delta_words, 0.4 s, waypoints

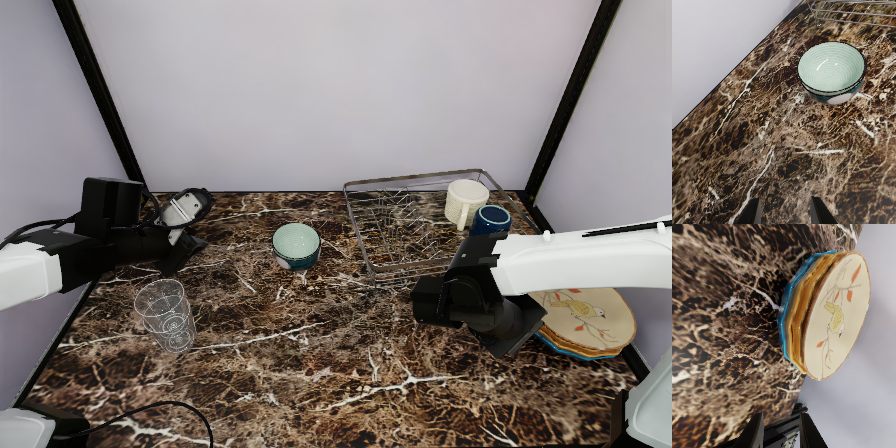R 312 543 367, 63 70 33, 61 -71 35, 23. L -259 476 510, 36 58 73, 70 35 -63, 32. Camera 667, 0 65 76, 100 0 0

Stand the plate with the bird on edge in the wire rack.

R right 16 down 13 away 9 tipaway 3 ccw 2 tipright 3 close 1 L tipaway 0 open 1
